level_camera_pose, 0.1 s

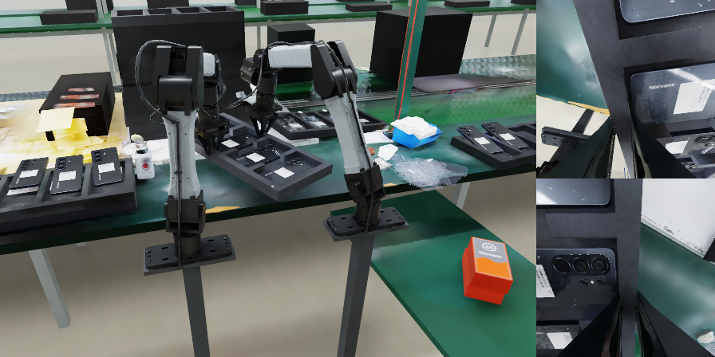R -20 515 1178, -10 99 9, 70 1 71, 20. L -167 512 1044, 0 100 -1, 80 1 60, 22. Camera 646, 0 50 86, 100 0 0
R495629544490599509570501571020 L458628511500600499580501560022

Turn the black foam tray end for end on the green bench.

R486629547488599507548500588000 L460628504503600496560501580000
